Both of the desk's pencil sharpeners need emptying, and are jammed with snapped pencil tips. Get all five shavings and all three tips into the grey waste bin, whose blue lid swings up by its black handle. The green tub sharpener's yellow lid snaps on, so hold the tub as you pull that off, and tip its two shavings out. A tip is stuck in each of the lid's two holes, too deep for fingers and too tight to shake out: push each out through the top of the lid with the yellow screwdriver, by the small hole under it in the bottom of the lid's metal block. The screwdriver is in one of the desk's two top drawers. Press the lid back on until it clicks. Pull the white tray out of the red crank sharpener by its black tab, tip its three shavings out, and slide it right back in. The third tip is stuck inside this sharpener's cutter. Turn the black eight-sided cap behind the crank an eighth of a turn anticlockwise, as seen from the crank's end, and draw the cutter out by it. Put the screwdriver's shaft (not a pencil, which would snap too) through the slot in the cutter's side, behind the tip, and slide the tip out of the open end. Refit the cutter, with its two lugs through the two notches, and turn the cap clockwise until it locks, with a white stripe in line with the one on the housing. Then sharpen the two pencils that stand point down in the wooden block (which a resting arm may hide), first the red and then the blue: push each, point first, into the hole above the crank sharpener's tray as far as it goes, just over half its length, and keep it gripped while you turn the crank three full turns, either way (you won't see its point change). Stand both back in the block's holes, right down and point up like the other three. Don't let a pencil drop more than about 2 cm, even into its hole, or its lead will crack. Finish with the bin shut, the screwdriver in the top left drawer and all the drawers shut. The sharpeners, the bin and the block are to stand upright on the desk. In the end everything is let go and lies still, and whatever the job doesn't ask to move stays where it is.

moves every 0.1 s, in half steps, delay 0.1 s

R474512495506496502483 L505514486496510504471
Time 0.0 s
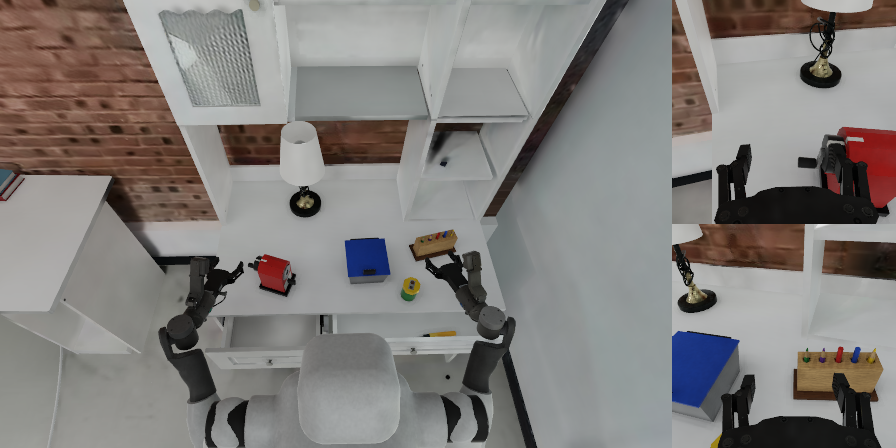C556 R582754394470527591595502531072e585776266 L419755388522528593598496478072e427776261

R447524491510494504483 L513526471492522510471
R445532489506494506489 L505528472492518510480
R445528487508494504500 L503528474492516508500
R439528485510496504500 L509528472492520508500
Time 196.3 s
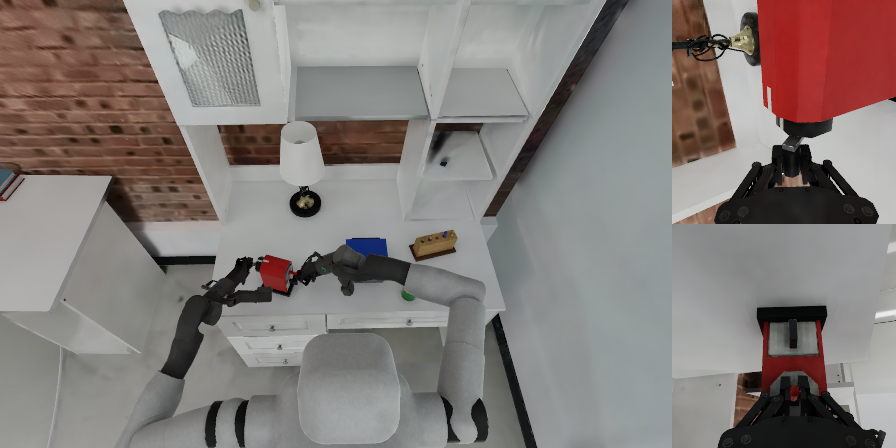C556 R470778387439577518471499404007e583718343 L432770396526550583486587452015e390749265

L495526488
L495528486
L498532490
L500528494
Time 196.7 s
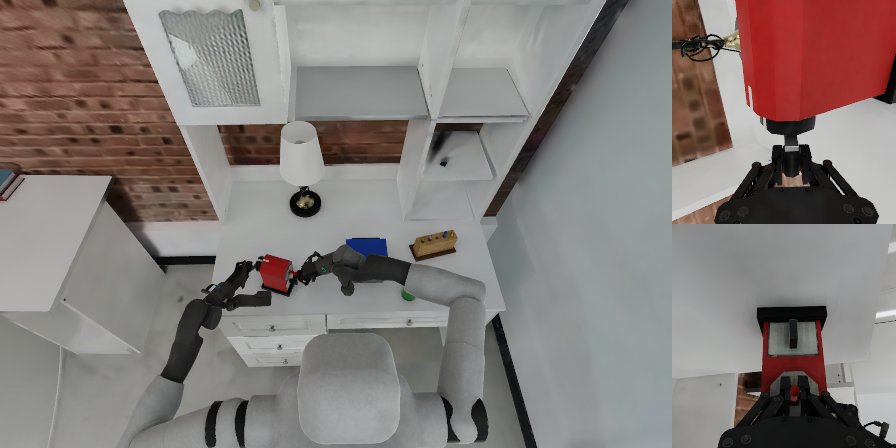C556 R470778387439577518471499404007e583718343 L431773394526550583485587452015e391749263

L500526498
L500522498
L502522502
L502522506
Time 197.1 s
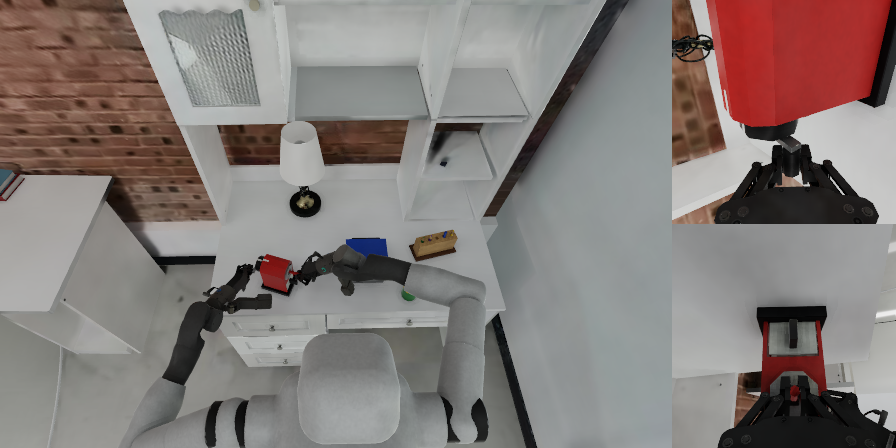C556 R470778387439577518471499404007e583718343 L431778394526550582485586452015e391750262

L504520508
L504518508
L505516512
L507514514
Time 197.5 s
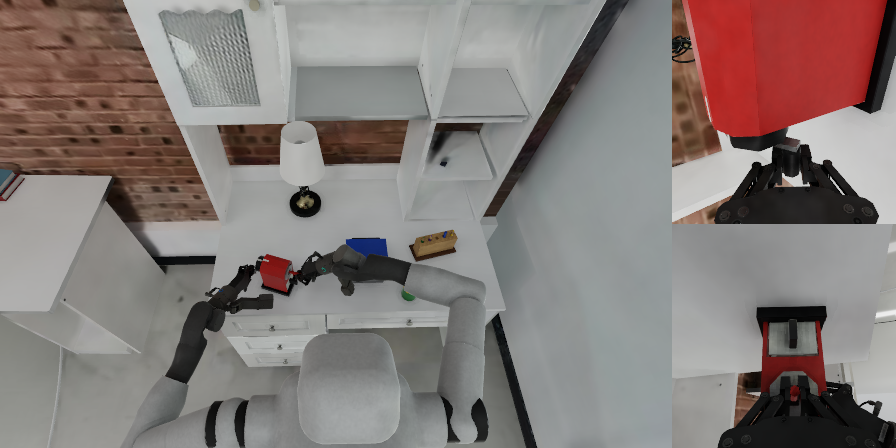C556 R470778387439577518471499404007e583718343 L432781395526551582485586452015e392751263

L507512516
L507510516
L507508518
L507504520
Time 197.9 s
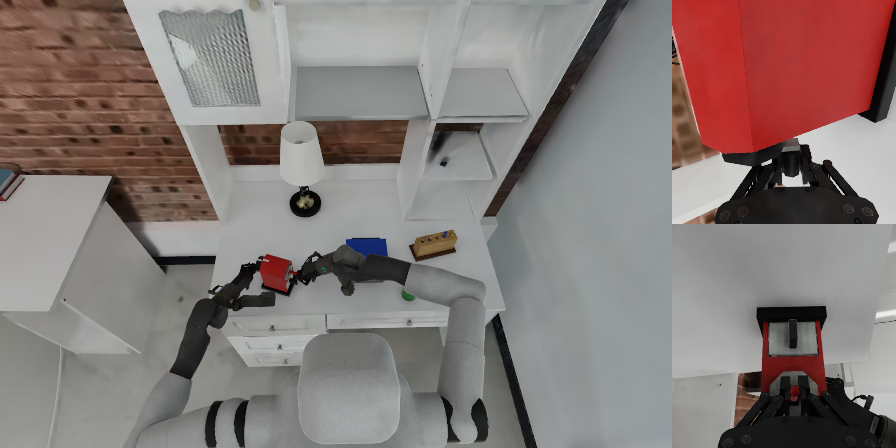C556 R470778387439577518471499404007e583718343 L433784398525551582485586451015e393753266

L507502520
L507500518
L507496516
L507494514
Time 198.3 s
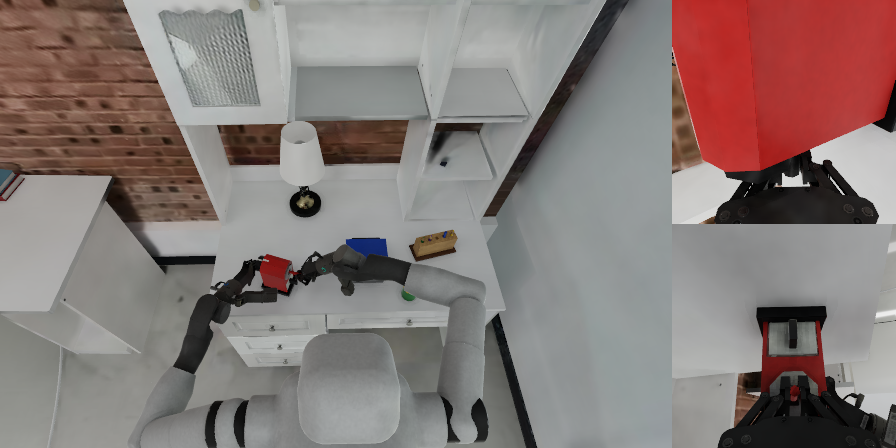C556 R470778387439577518471499404007e583718343 L434784402526551582485586451015e394755270

L507492514
L507492514
L505490514
L504492510
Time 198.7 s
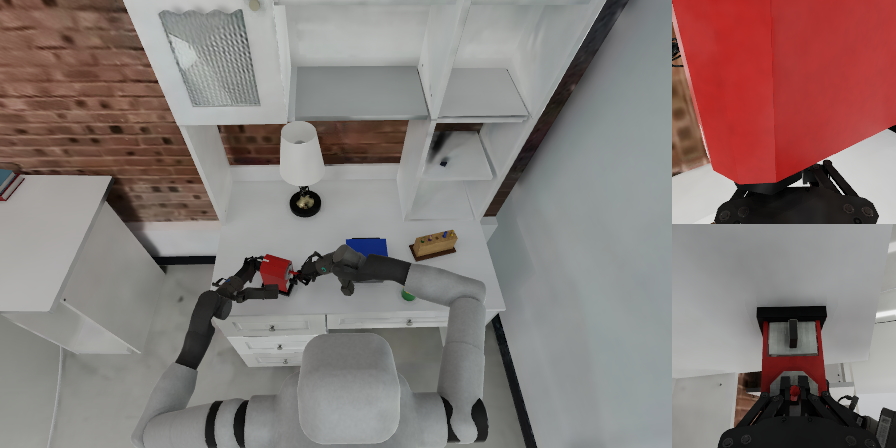C556 R470778387439577518471499404007e583718343 L434783404525551582485586451015e395755272

L502494506
L502496502
hold
hold
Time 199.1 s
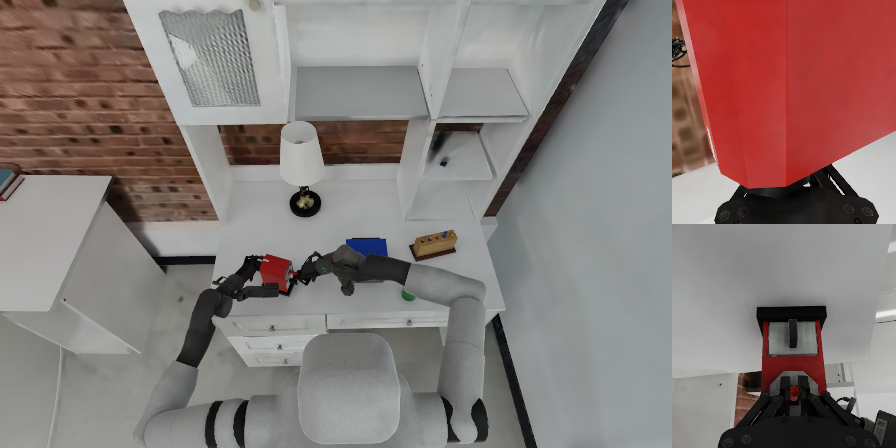C556 R470777387439577518471499404007e583718343 L435783405525551582485586451015e395756274

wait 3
L505486512
L507472522
L507458518
L504450510
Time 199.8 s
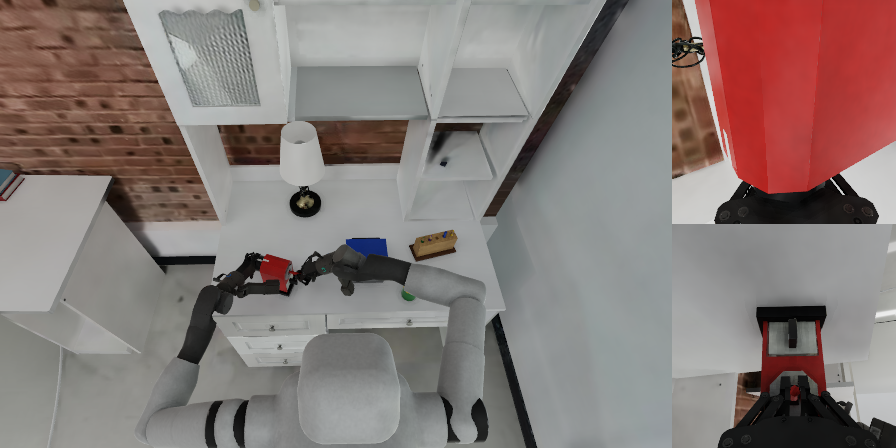C556 R470777387439577518471499404007e583718343 L435780407525552582485586450015e395756276

L502450496
L497458484
L493466474
L490476466
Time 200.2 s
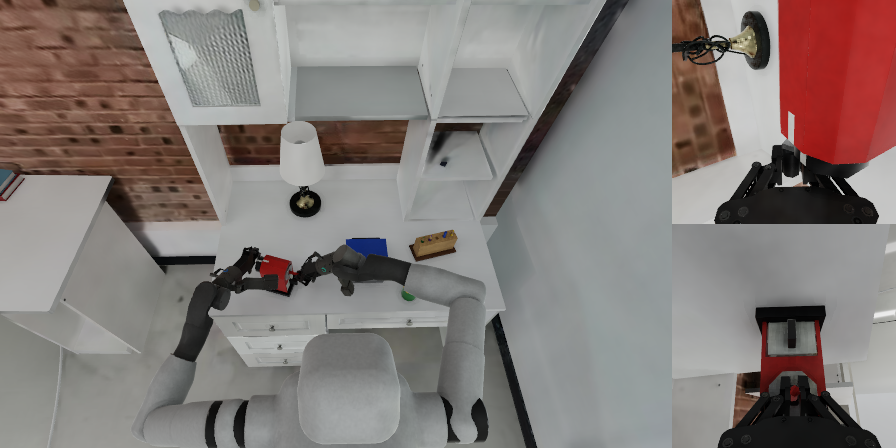C556 R470778386439577518471499404007e583718343 L435771406525551582486586451015e394754276

L488490461
L486502459
L488516459
L488526461
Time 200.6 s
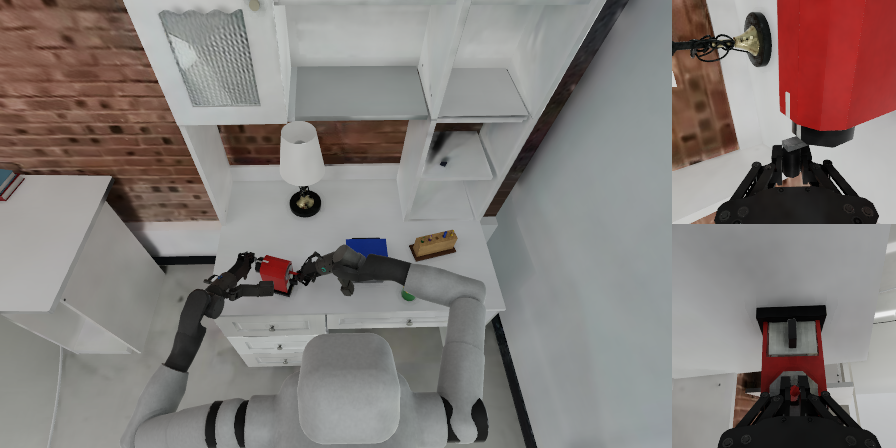C556 R470778387439577518471499404007e583718343 L433768399526550583486587452015e391751269

L490540468
L493550474
L495558486
L498564494
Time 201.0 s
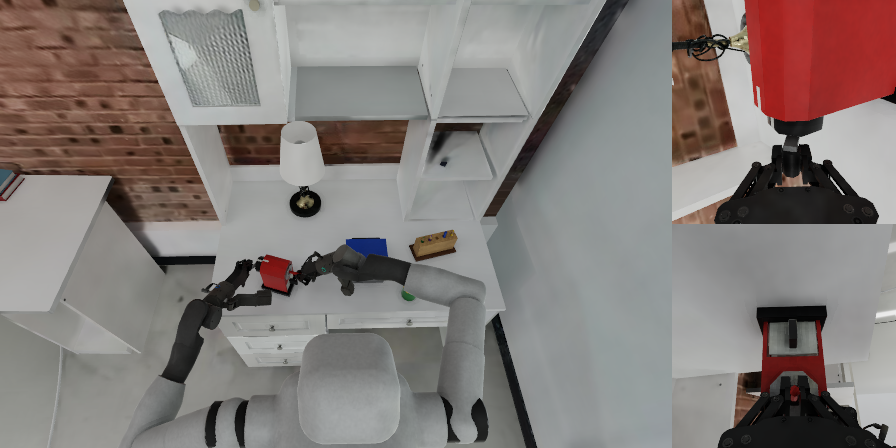C556 R470778387439577518471499404007e583718343 L432773394526548584485587454015e391750263

L504556508
L507542520
L511530529
L512520535
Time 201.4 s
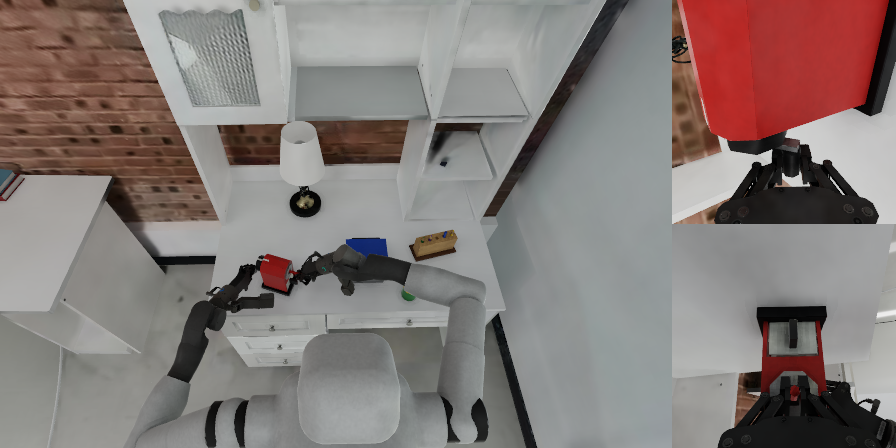C556 R471778387439577518471499404007e583718343 L432782397525550583485586452015e393753265

L512506539
L512494541
L512480537
L510470534
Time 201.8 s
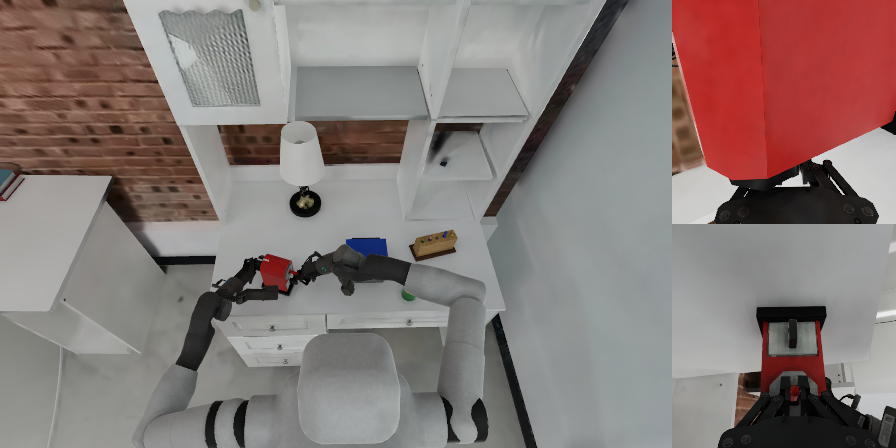C556 R471778387439577518471499404007e583718343 L434783404526551582485586451015e395756272

L507460524
L505452516
L502448502
L500452490
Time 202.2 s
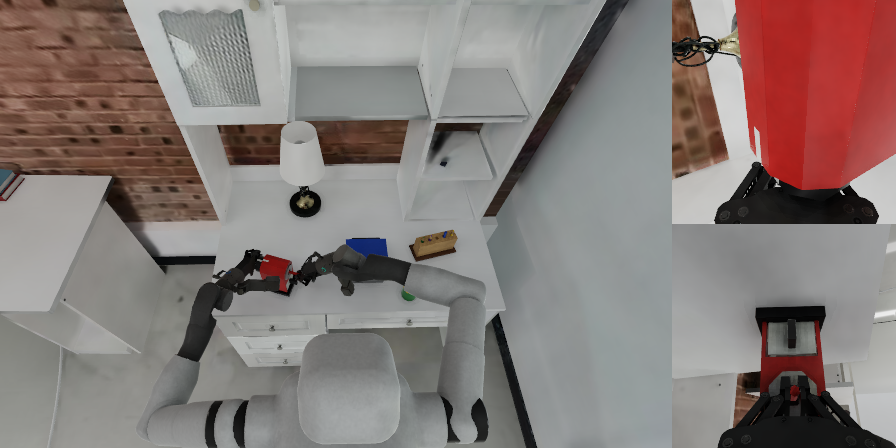C556 R470778387439577518471499404007e583718343 L436776408525551582486586451015e396756277

L493466478
L493472470
L490486462
L488494459
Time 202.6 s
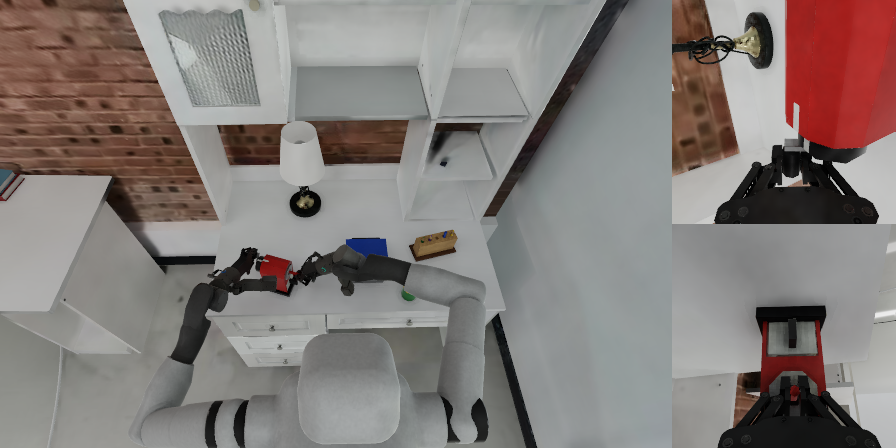C556 R470778387439577518471499404007e583718343 L434769404526550583486586452015e393753274

L486510459
L488520459
L490532464
L491542472
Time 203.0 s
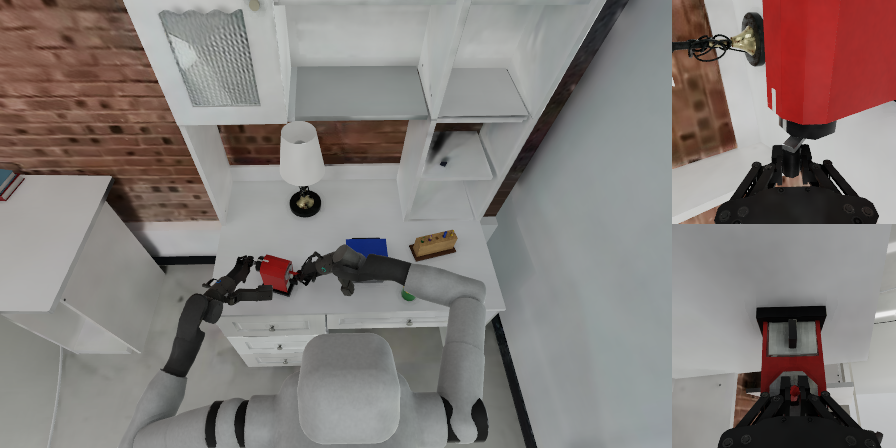C556 R470778387439577518471499404007e583718343 L432770396526550583486587453015e392751266

L493548484
L496556490
L502558502
L505548514
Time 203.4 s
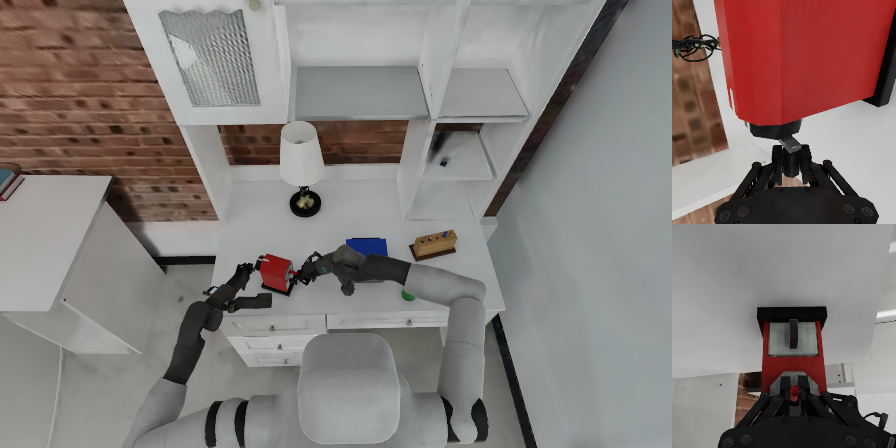C556 R471778387439577518471499404007e583718343 L431777394526550583485587452015e392751262

L509536526
L512526533
L512512539
L512500541
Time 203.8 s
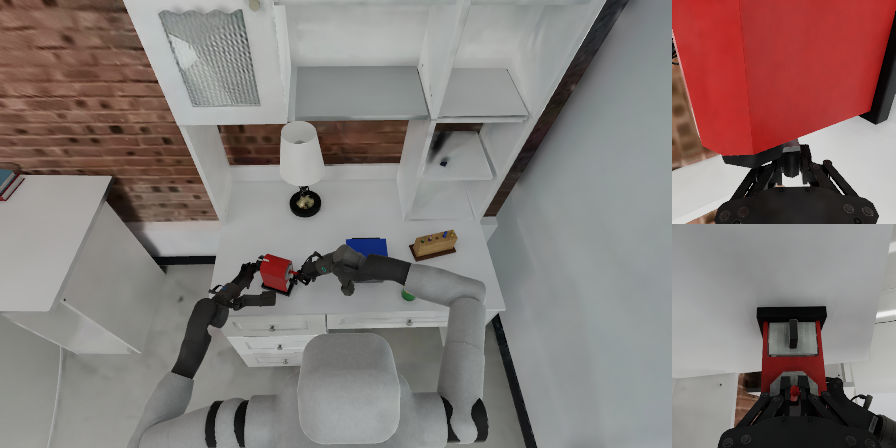C556 R470778387439577518471499404007e583718343 L433784399525551582485586451015e394755267

L509496526
L507486522
L507478526
L507464526
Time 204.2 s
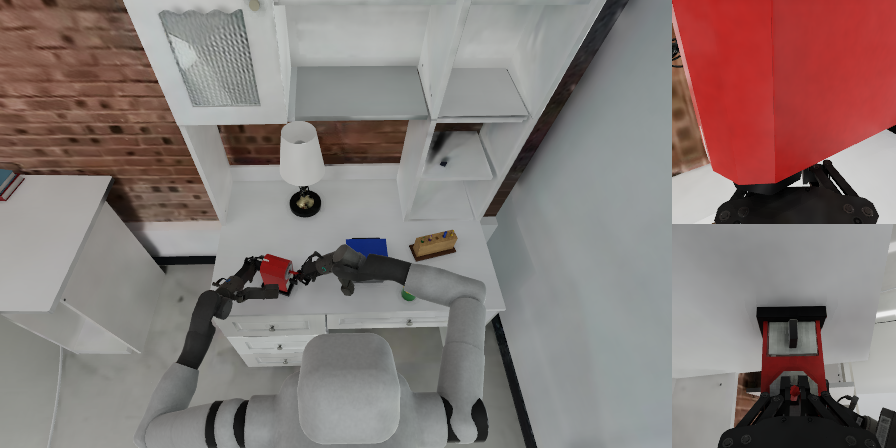C556 R470778387439577518471499404007e583718343 L435783405525551582485586451015e396756273

L507456520
L505466512
L504484504
hold
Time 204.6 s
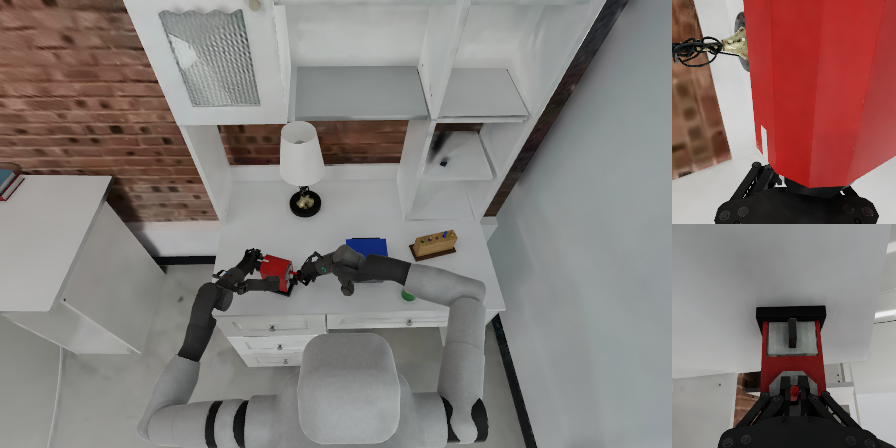C556 R470778387439577518471499404007e583718343 L436777408526550582485586452015e396756277

hold
hold
R512500497
R524500493
R534500490
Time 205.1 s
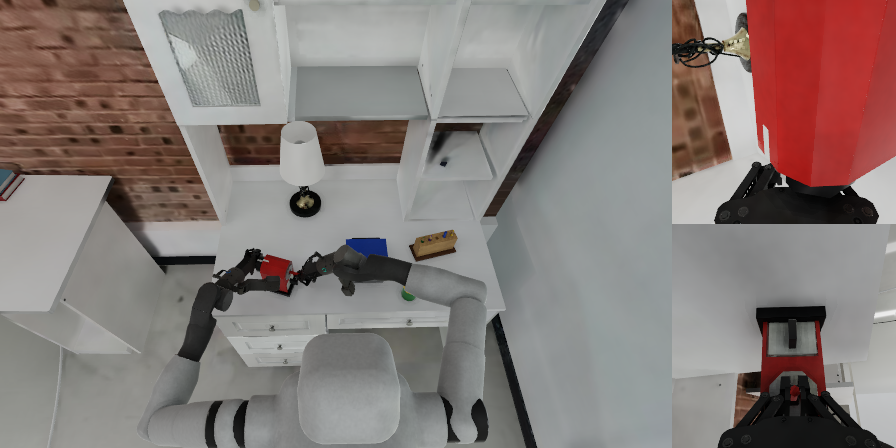C556 R472777386439577518471499404007e585718342 L436776408526550582485586452015e396756277

R535500488
R549500484 L498502500500500500514
R561500481 L498502500500500500513
R559500483 L498502500500500500511
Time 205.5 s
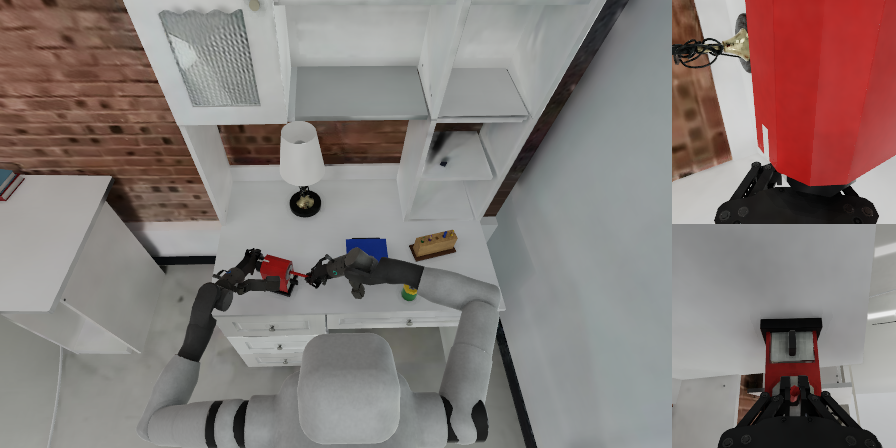C556 R480777384438577518471499404007e593718339 L436777408526550582485586452020e396756277

R549498484
R532488498 L489486481
R519480511 L482472459
R514458537 L471454445
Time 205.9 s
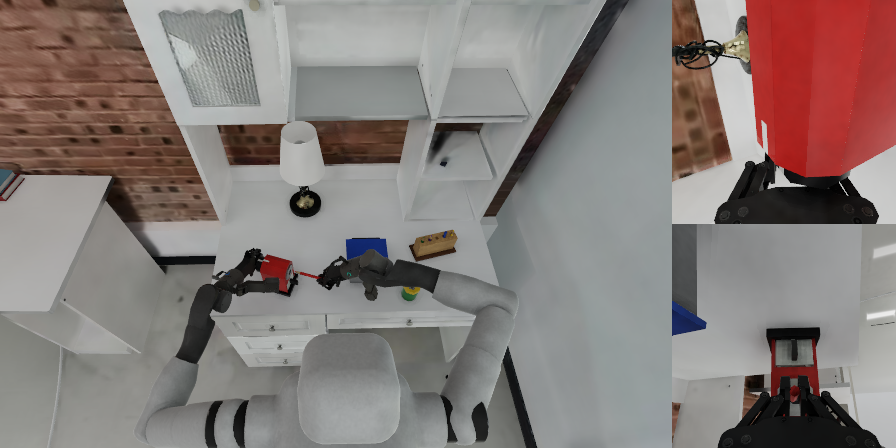C556 R488775383438577518471499404008e600716336 L436775405527550582485586452026e395755274

R519440557 L469446441
R513432565 L478456461
R509440558 L491472480
R506452548 L497480488
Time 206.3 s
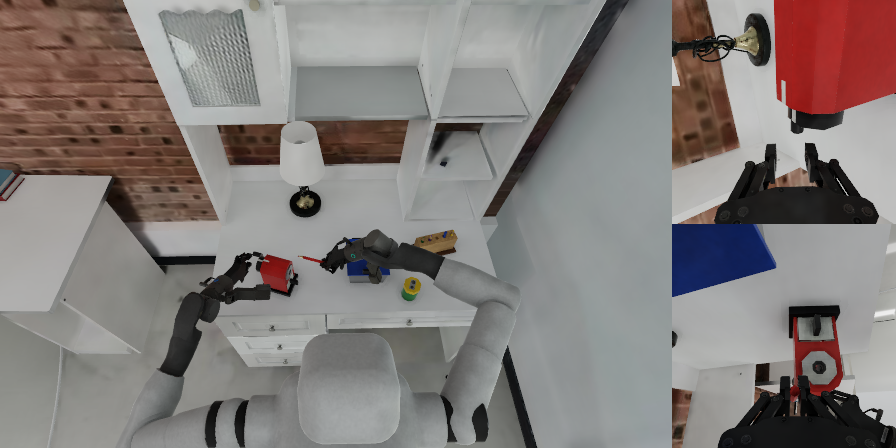C556 R491764393438577518471499404007e598709337 L432766396527550582485586452026e390749267

R509450552 L518468497
R507448556 L536460504498500502500
R506466538 L557456509
R505490514 L563456515498502502500
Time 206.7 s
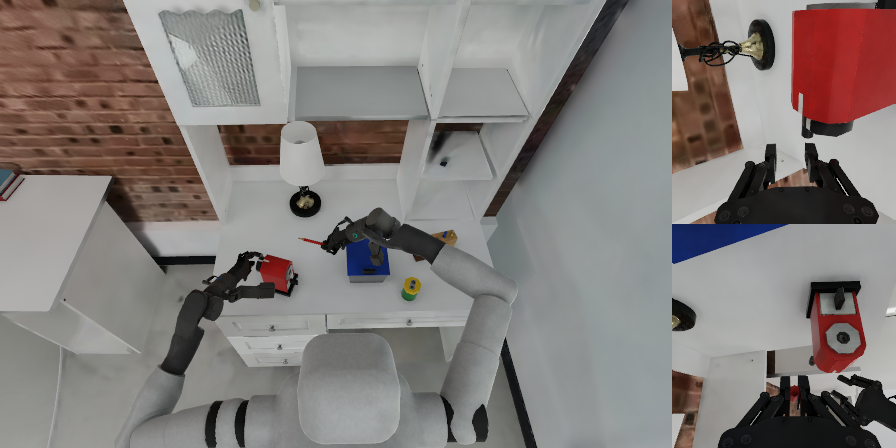C556 R492754402438576518471499404007e594703339 L437761395526552581485585450026e390749270

R502504498 L561462515
R502504498 L565464517500502500500
R502504498 L569472515
R502504498 L571474515498502498500
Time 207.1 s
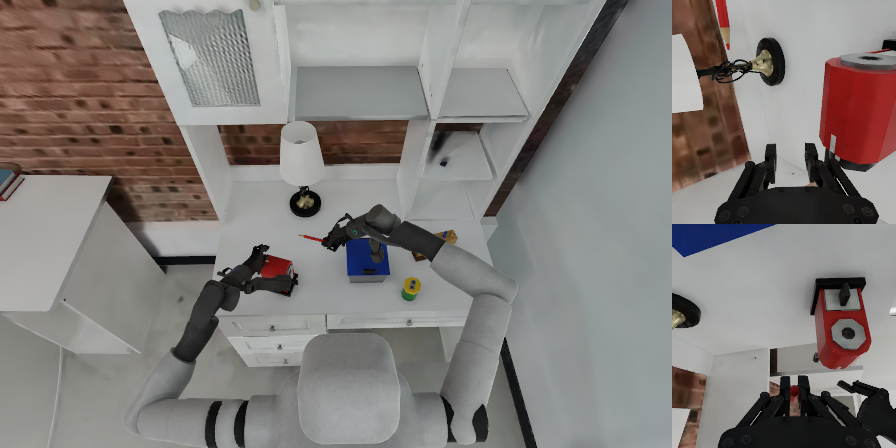C556 R492753403438576518471500404007e594702340 L449755397526554580483584448026e392749282

R500504498 L573476510
L575476510
L572480506e519492559
L574480500e515486555
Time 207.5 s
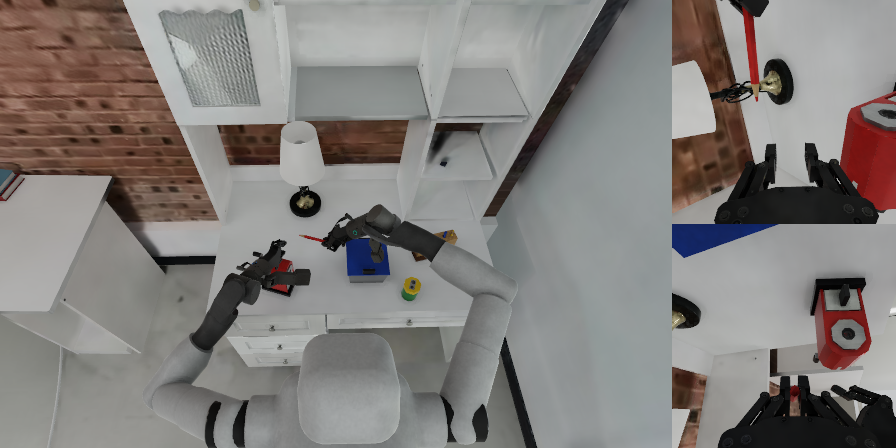C556 R492753403438577518471500404007e594702340 L463752399526555579484583447026e397752294

Re500490498 L566480497504500500500
Re500488498 L562482493
L546486494
L536486492504500500500e499478526
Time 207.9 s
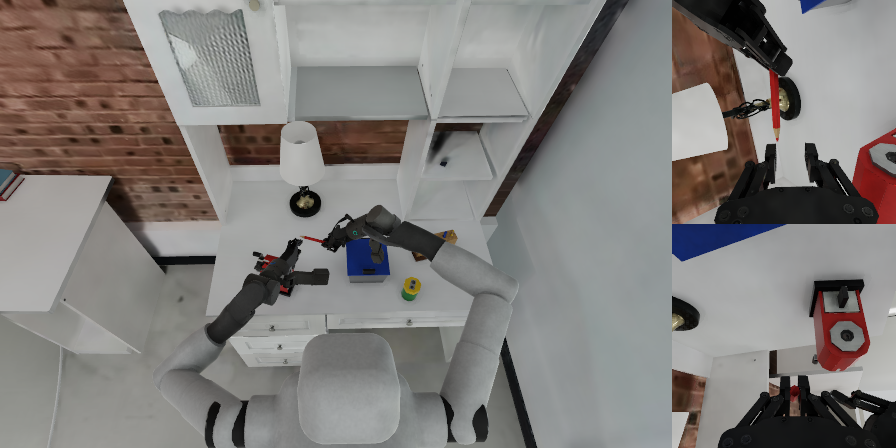C556 R492754403439577518471499404007e594701339 L474749398526554580484584448026e400750302

L530488493e491472520
L522490493504500500500
L518490495
L516492495504498500500
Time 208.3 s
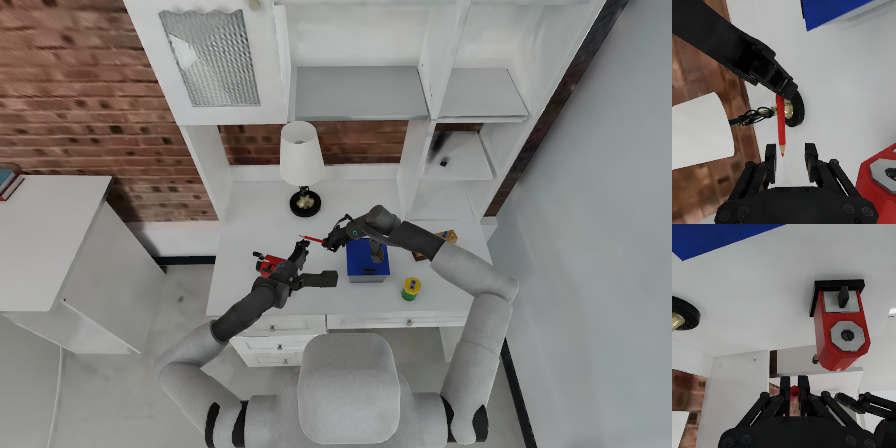C556 R492754403439577518471499404008e594701339 L480747397526552581485585450026e400747306

L516492495e495478514
L516494493e491474514
L510490498
L510492498504500500500
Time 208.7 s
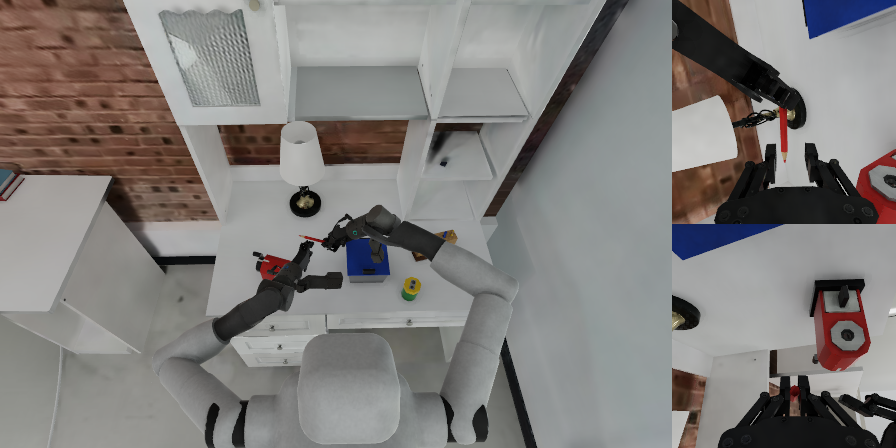C556 R492754403439577518471499404008e594701339 L483746395526552582485586451027e400745309

L506494500
L504498500e496490504
Le496488504
L498496502
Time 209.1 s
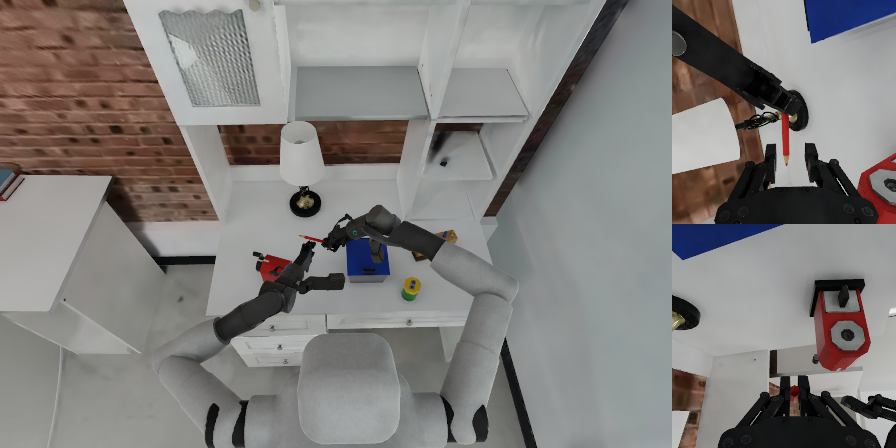C556 R492754403439577518471499404008e594701339 L484746395526551582485586452027e400744309

L498496502
hold
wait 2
L503510524
L506518540
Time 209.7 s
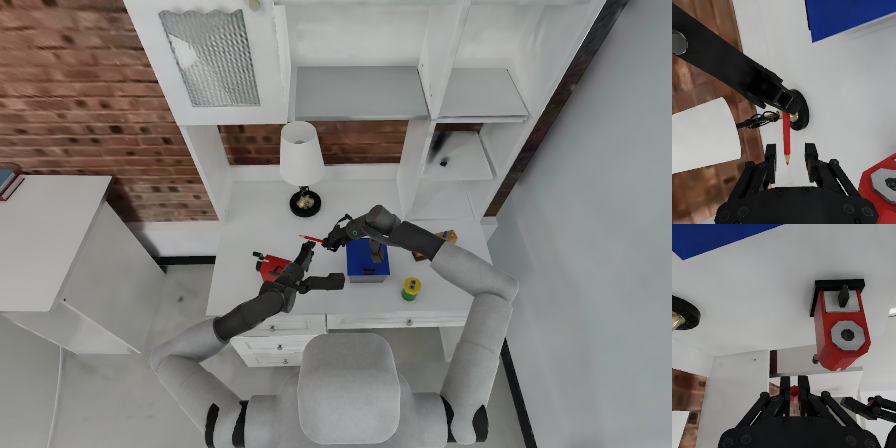C556 R492754403439577518471499404008e594701339 L484746396526550583485587452027e400743310

L508522536
L509520528
L509518526e509496512
L507516522e507494512
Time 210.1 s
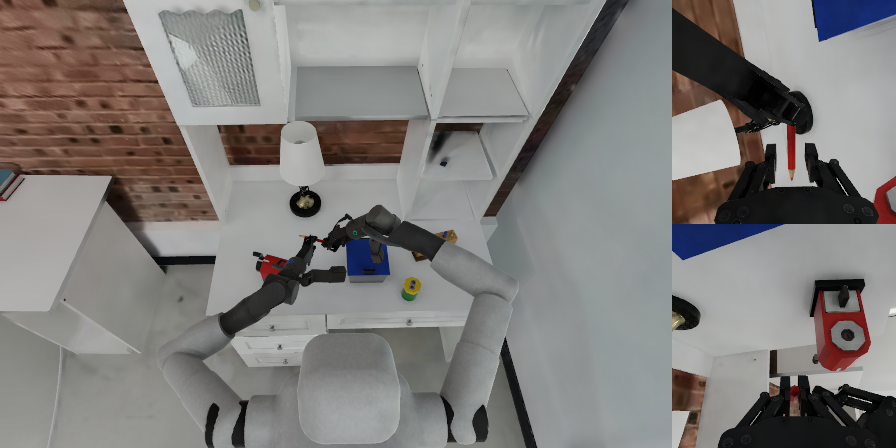C556 R492754403439577518471499404008e594701339 L485749402526550583485587452027e402744311

L503510520
L503506512
L504506510
L507506512
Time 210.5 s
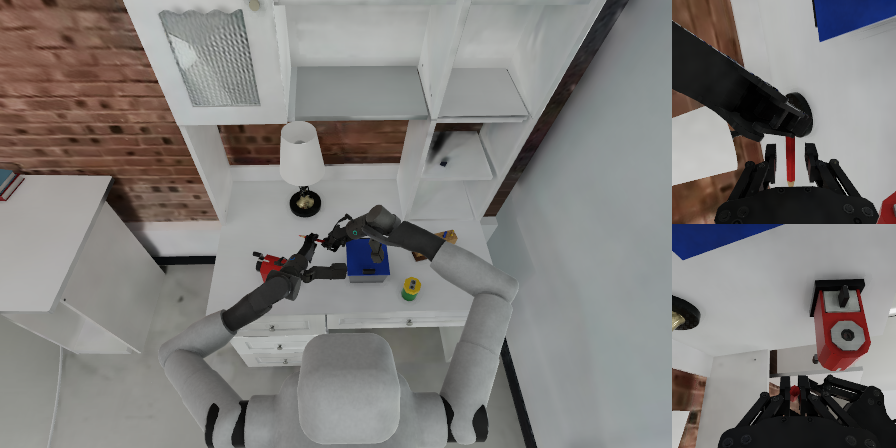C556 R492754403439577518471499404008e594701339 L485751406525550583485587452027e403744313

L507508512
L507506512
L504506510
L504502506500500500473
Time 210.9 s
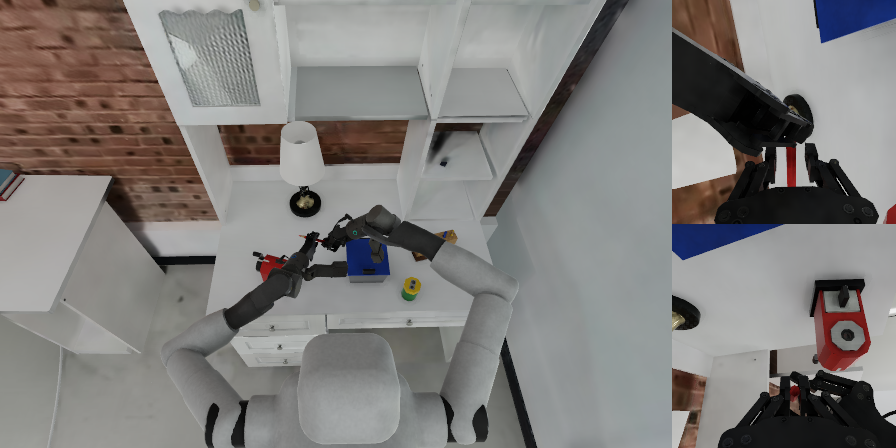C556 R492754403439577518471499404008e594701339 L486752408525550583485586452027e404745313

L504502502500500500473
L504500502500500500483
L502500500500500500493
L502500500500500500493
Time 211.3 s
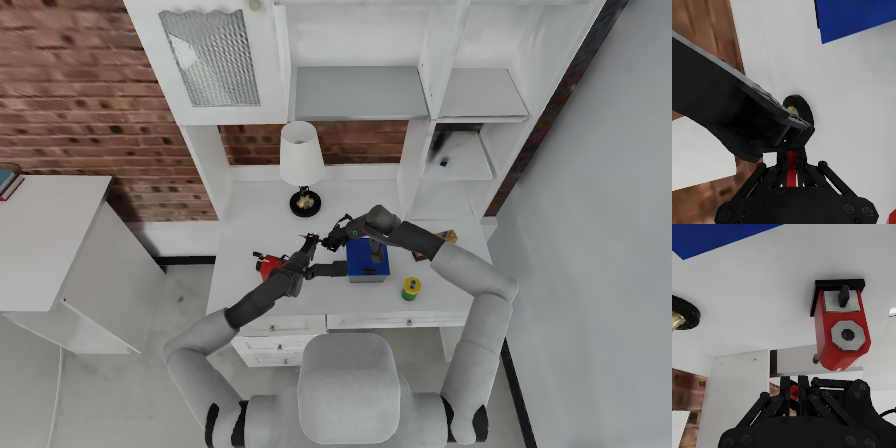C556 R492754403439577518471499404008e594701339 L486752408525550583485586452007e405745314

L502500500500500500493
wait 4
R500500500500500500517
R500500500500502500517
R500500500500500500514
hold
hold
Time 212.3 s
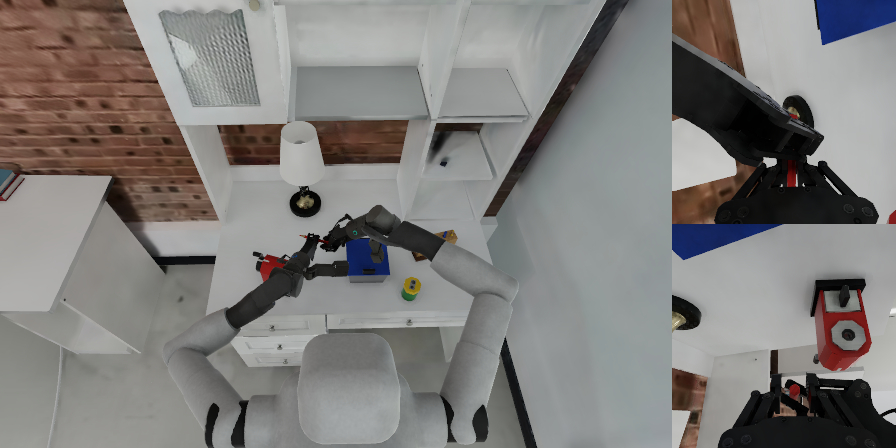C556 R492754403439577518471499404023e594701339 L487752408525550583485587452007e405745314

hold
hold
R516480495
R532462490
R540450490
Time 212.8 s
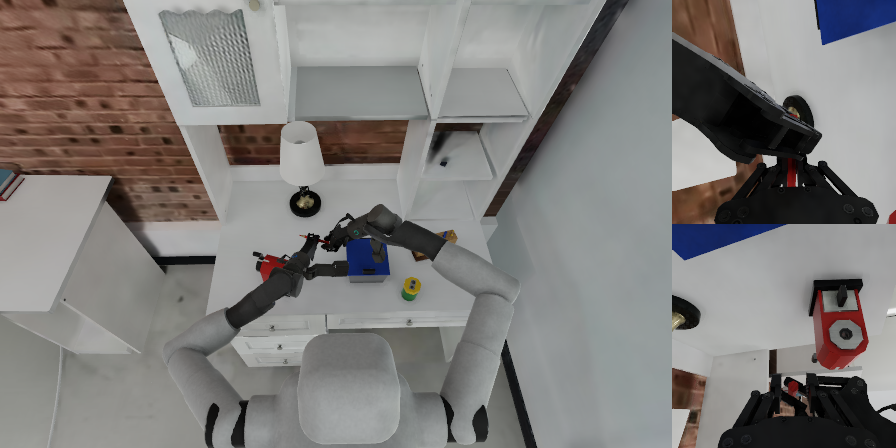C556 R494752403439577518471499404023e595700339 L487752408525550583485587452007e405745314

R537448488
R522468493472536509500
R506488498443572517500
R498502494431582521500e496512504
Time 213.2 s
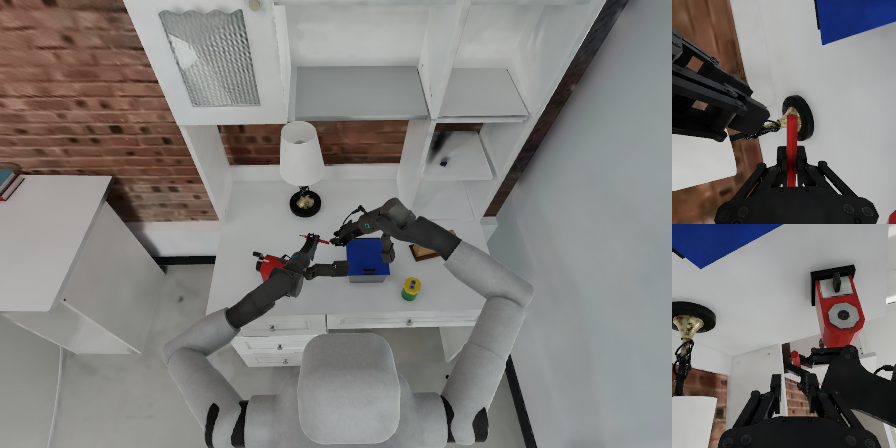C556 R500744401439577519455486412023e599698336 L487752408525550583485587452007e405745314

R500500496427590524500e500468496
R508504500415606522500e502450492
R516510497399620523500e502454492
R522516493385632524500e502468494 L502496502510508508493
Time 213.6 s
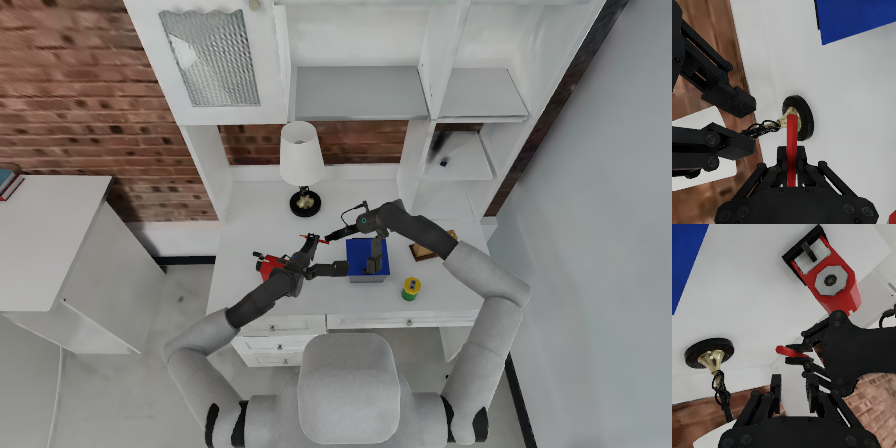C556 R497742402435573521431454444023e599699336 L487752408525550583485587452007e405745314

R525522487373638526500e504482496 L504494502521516517493
R527526477367638526500e504498498 L504498500525518521493
R525526469369634528500 L506500498525518519493
R516522465379622528500 L508500498525518519493
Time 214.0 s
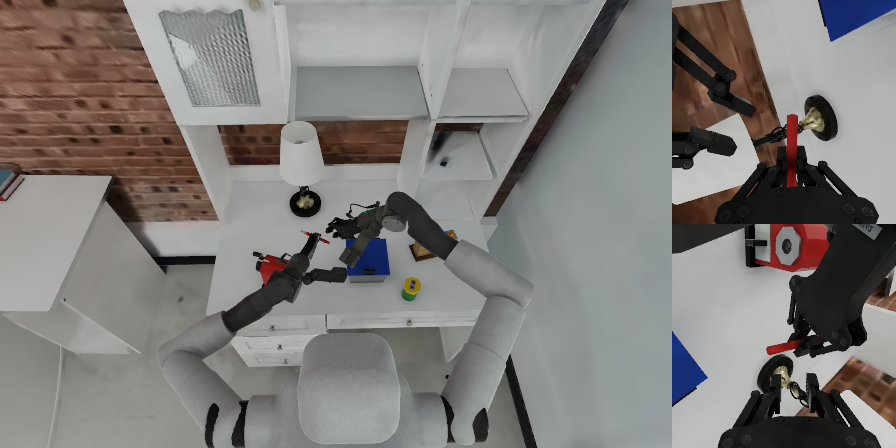C556 R498742405437573524432432528023e599697336 L488750409530540587471590468007e402744311

R507514472395610527500 L508500498523518521493
R509494484431574525500 L512498497523518521493
R516478491465542522500 L512496499525518519493
R520470499483528519500 L512494499525520519493
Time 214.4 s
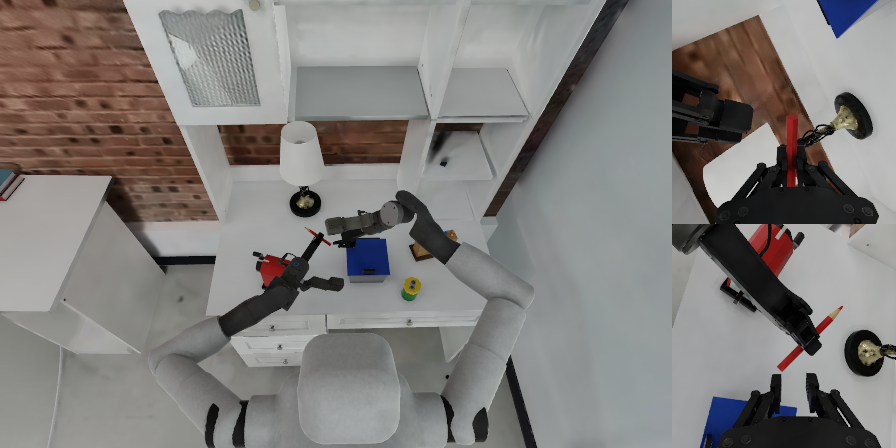C556 R501742402437575520482461590023e601699335 L490748409536528589456589490007e398742308

R518470497485524519500 L510498502525518521493
R518470497485524519500e527528483 L510496502525518521493
R518470499485524519500e525528483 L512494501525518521493
R516468499485524521500 L512492501525518521493
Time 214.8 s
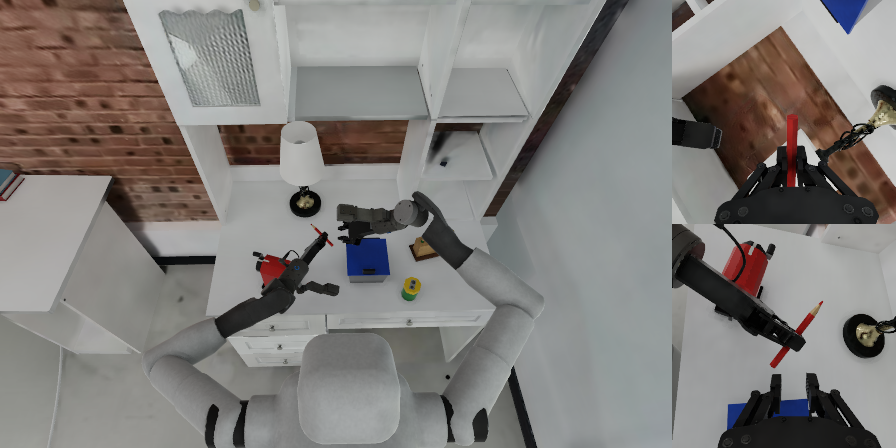C556 R505736402432569524504470595023e607703332 L493747409546518587443581513007e396740307

R518468499487524519500 L514494501525518519493
R518470499487524519500 L514492501525518519493
R518468497485524519500 L512494501523518521493
R520470499485524519500 L514492501525518521493
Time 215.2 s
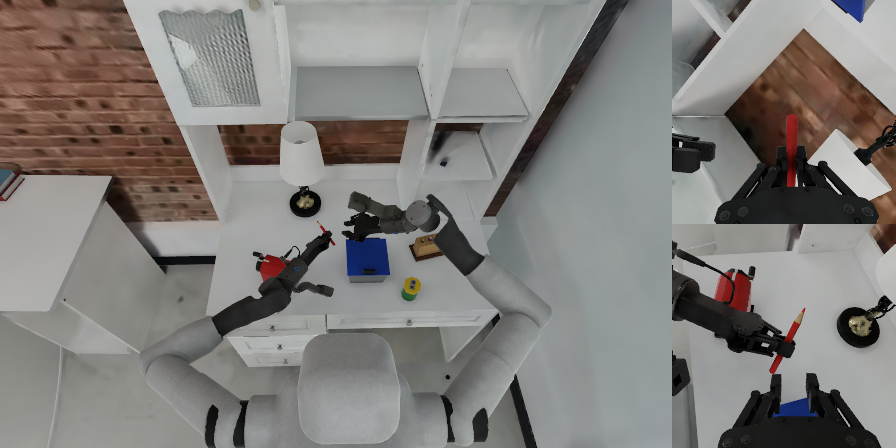C556 R509730402428562530525483595023e612707328 L497744409556509583436568536007e395738307

R518468499487524519500 L514490501525518519493
R518470499487526519500 L516492501525518519493
R518468499485524519500 L514490503525516521493
R512482497490514510500 L514492501525518521493
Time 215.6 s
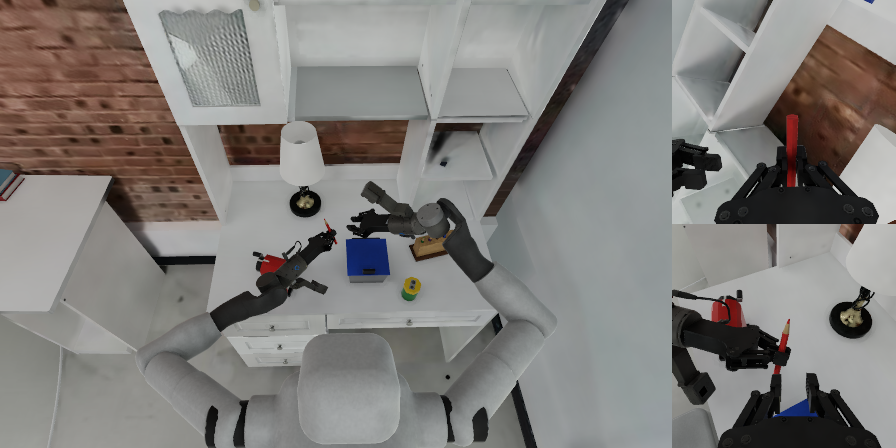C556 R513724403426556538544497590023e615710325 L500742409565503576434550556007e394736308

R504494498 L518488499525518519493
R498500496 L518490501525518519493
L520488499525520519493
L510494502515510511493
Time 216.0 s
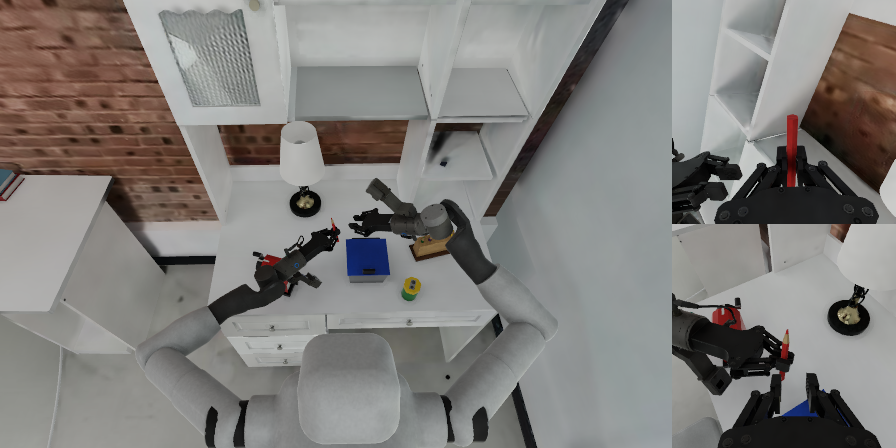C556 R514722403426555539548501588023e616711324 L504739408575499566437529572007e395734310

Re506488496 L508496502512508509493
Re506484494 L512496497517512513493
L510492502517512513493
L512492501515512513493
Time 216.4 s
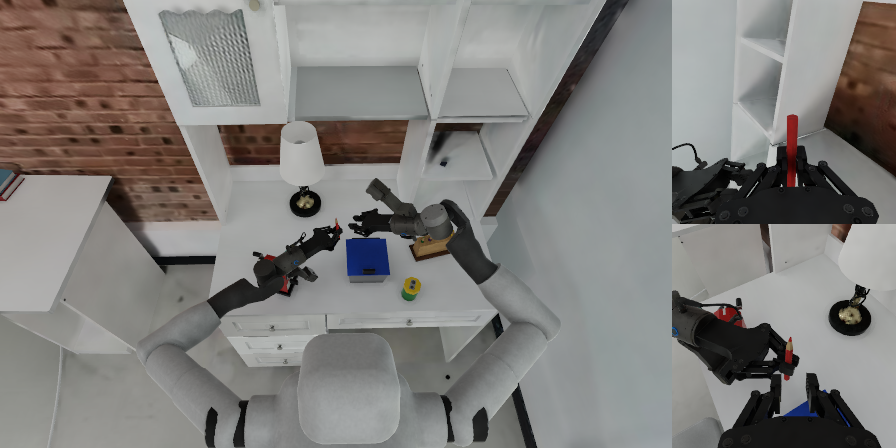C556 R514722403426555539548501588023e616710323 L506738408580499560441515579007e396732312

L514492499517514513493
L512492499517514511493
L506496500508506506493
hold
